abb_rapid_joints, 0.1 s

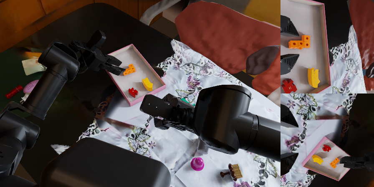R joints -88 -46 84 -134 -72 67 -7, 419 -4 173, 42 42 -81, 90 -8 43, 58. L joints -37 31 -15 -78 -2 46 -58, 632 244 61, 49 -50 -71, -71 -71 0, 40. Camera 25 -70 876, 52 19 -83, 34 -94 0
T_ROB_R: MoveAbsJ [-88.3,-45.7,83.7,-134.5,-72.1,66.8,-6.8], vmax, fine, tool0;
T_ROB_R: g_MoveTo 58.3;
T_ROB_L: MoveAbsJ [-37.3,31.2,-15.3,-78.1,-2.3,45.9,-58.2], vmax, fine, tool0;
T_ROB_L: g_MoveTo 40.3;

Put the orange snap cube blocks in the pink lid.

T_ROB_R: g_MoveTo 58.9;
T_ROB_L: MoveAbsJ [-37.1,33.8,-14.0,-84.5,-1.8,50.9,-60.3], vmax, fine, tool0;
T_ROB_L: g_MoveTo 42.3;
